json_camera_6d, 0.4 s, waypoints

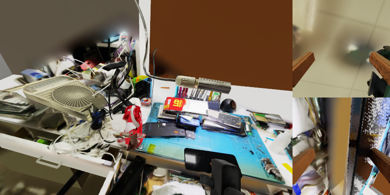R 241 287 510, 12 21 97, 14 -97 20, 69. L -414 824 418, 0 73 69, 100 -1 1, 72. Base. Camera 529, 0 -82 -57
{"right": {"position": [0.241, 0.287, 0.510], "rotation": [-0.983, -0.107, 0.147, 0.135, -0.971, 0.197], "gripper": 0.069}, "left": {"position": [-0.414, 0.824, 0.418], "rotation": [-0.020, -0.688, 0.726, 1.000, -0.015, 0.014], "gripper": 0.072}, "base": [0.000, 0.000, 0.000]}

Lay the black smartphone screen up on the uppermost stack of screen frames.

{"right": {"position": [0.240, 0.280, 0.507], "rotation": [-0.985, -0.097, 0.141, 0.102, -0.994, 0.028], "gripper": 0.054}, "left": {"position": [-0.414, 0.824, 0.417], "rotation": [-0.020, -0.688, 0.726, 1.000, -0.015, 0.014], "gripper": 0.072}, "base": [0.000, 0.000, 0.000]}
